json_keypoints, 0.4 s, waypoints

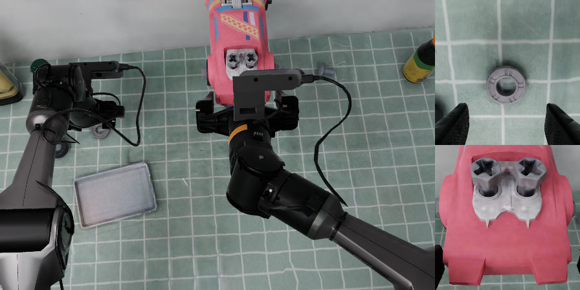R 399 -24 253, 76 -6 -65, -6 -100 3, 99. L 458 261 58, 6 0 -100, -7 -100 0, 55. Camera 91 49 953, 32 -3 -95, -10 -100 0
{"right": {"points": [308.0, -17.1, 331.3, 402.4, 34.9, 251.7, 395.4, -83.8, 254.8]}, "left": {"points": [450.9, 261.2, 177.4, 455.7, 223.4, 57.6, 461.3, 297.9, 57.6]}}

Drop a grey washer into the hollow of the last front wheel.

{"right": {"points": [316.7, -18.7, 325.8, 411.4, 35.8, 248.1, 405.5, -83.7, 249.2]}, "left": {"points": [450.9, 261.2, 177.4, 455.7, 223.6, 57.6, 461.3, 297.7, 57.6]}}
